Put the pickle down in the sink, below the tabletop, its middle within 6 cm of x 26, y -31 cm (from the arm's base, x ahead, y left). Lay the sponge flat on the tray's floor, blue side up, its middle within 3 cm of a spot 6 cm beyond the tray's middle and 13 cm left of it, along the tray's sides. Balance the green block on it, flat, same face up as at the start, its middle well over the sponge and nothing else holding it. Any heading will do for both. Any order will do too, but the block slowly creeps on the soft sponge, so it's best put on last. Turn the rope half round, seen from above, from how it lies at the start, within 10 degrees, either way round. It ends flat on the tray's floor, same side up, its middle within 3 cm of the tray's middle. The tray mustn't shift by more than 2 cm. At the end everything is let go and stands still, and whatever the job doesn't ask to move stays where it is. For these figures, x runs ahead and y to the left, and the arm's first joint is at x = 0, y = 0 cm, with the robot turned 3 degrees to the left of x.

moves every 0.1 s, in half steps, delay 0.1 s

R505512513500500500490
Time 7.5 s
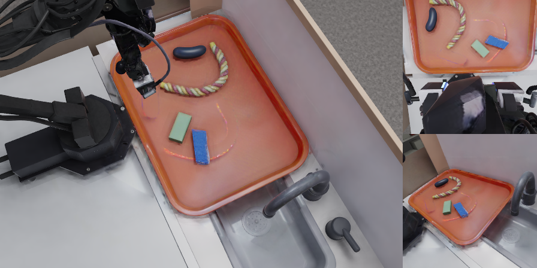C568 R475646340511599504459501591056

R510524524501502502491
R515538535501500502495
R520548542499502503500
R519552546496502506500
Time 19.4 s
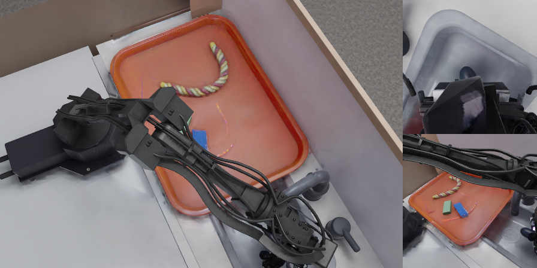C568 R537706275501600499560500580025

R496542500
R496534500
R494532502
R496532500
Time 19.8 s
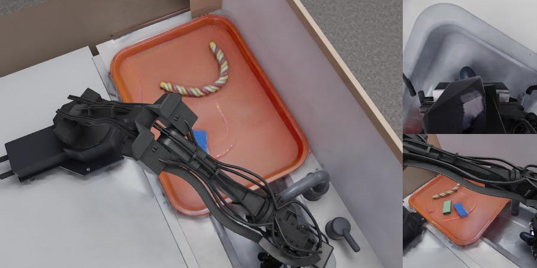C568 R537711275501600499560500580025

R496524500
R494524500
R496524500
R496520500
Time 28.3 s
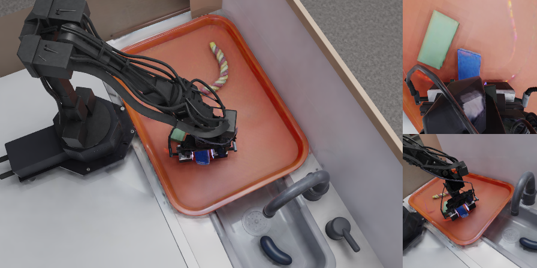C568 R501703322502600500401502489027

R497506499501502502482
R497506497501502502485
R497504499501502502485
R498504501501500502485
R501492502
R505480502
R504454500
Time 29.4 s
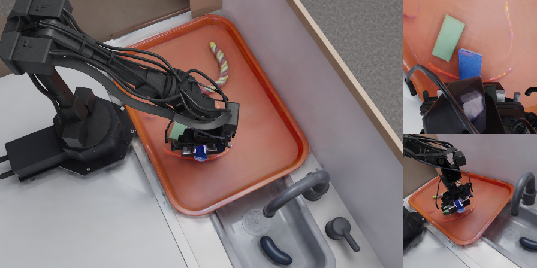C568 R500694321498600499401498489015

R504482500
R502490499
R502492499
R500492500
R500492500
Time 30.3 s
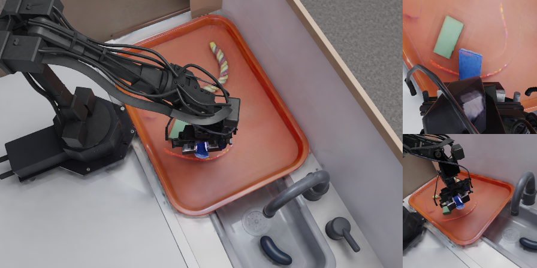C568 R500691321499600499401499489015

hold
R499496518500502500490
R496494536
R492494560500504500490
R489494572500508500490
R488494576500508500490
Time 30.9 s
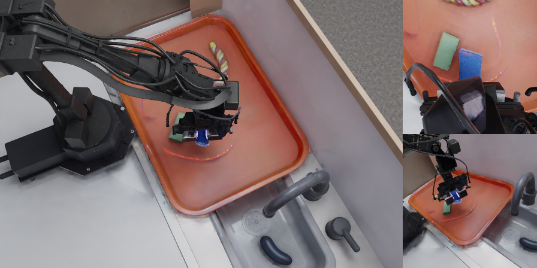C568 R501689328501600499400501495015

R488494576501510502490
R487498577501514502490
R488498576500518500490
R488500576498522501490
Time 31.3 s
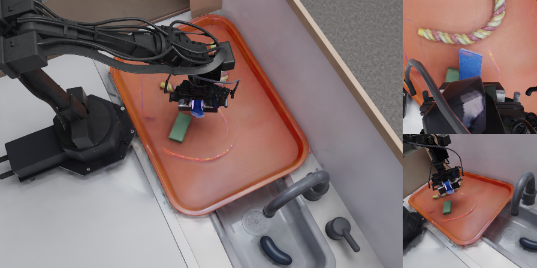C568 R498688343501600500400501510015

R486502575499524503490
R488504576501524502490
R488508576499526503490
R488510574499524503490
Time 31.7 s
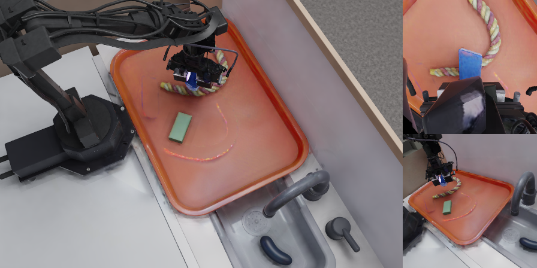C568 R497687357502600500405502533015

R486512575499520503490
R488516574498518501490
R488518576498514501490
R489528563499510503490
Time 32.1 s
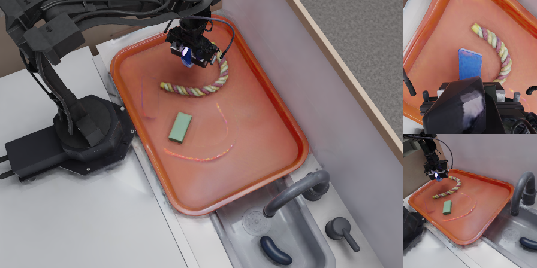C568 R495688371501600500413501550015

R491536551499508503490
R494528528
R496528517500500500490
R497534514500504500490
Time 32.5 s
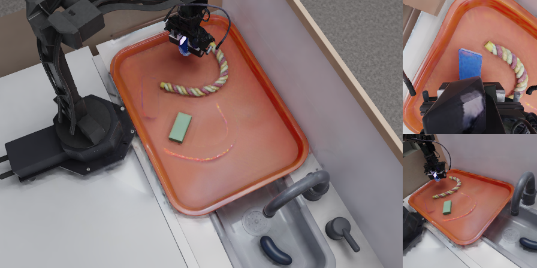C568 R494692379500600499416500554015

R497528508
R497524503
R496526502
R498520501
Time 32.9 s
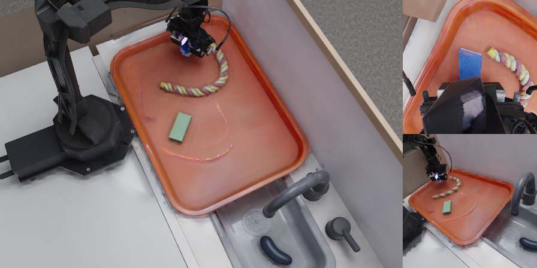C568 R494696381501600500417500555015

R498518501
R497522499
R497518499
R496518500
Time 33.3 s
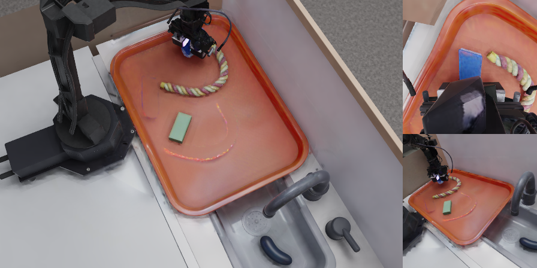C568 R495698382501600501417501555015

R497520499
R495522498
R495524498
R497520497498500501525
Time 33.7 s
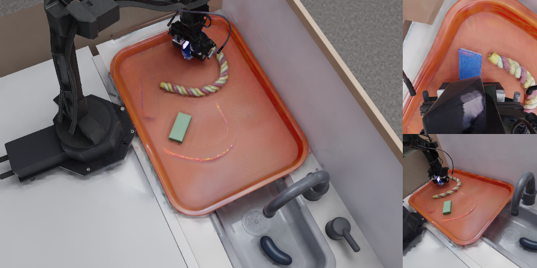C568 R495701382501600501417501555015

R497514497498500501525
R497510499498500501518
R497508499
R497508499
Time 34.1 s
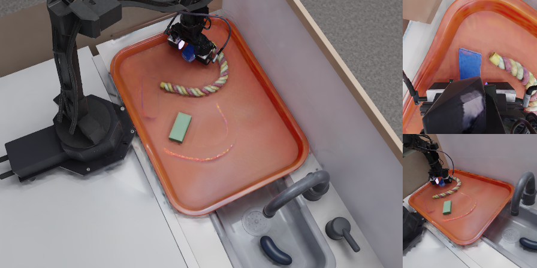C568 R495702382501600501417501556038

R497506499
R497504499
hold
hold
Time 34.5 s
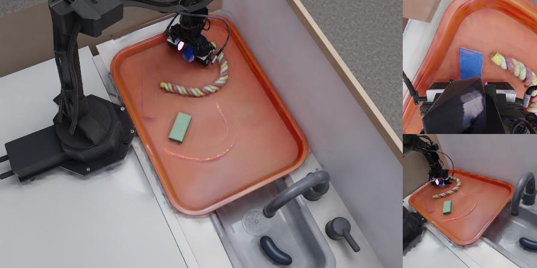C568 R494703382501600500417500556038

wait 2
R503482503
R505464507
R504434498
R502410490
R503422471505498496513
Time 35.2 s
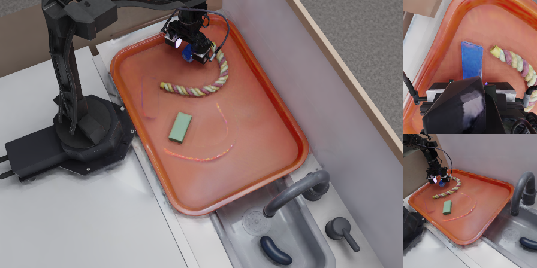C568 R493697381498600497417500556038

R502444452505498496513
R498466438501498497506
R496480428500498500500
R495486426500496500500
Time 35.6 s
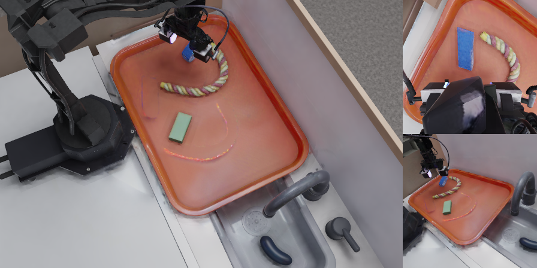C568 R492687373501600500415500553050

R496488424500498500500
R494492424500496500500
R494494424499494498500
R493496425500496500500
